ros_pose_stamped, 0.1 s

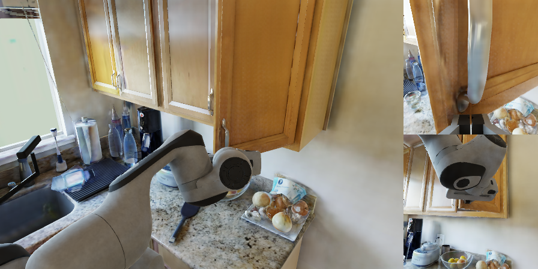R 367 -79 537, 72 58 -38, 64 -77 2, 2. Camera -247 -493 938, 70 59 -40, 64 -77 0
pose: {position: {x: 0.3666, y: -0.0790, z: 0.5367}, orientation: {x: -0.778, y: -0.287, z: -0.529, w: 0.179}}
gripper: {position: 0.0017}

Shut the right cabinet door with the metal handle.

pose: {position: {x: 0.3837, y: -0.0353, z: 0.5348}, orientation: {x: -0.792, y: -0.244, z: -0.536, w: 0.160}}
gripper: {position: 0.0000}
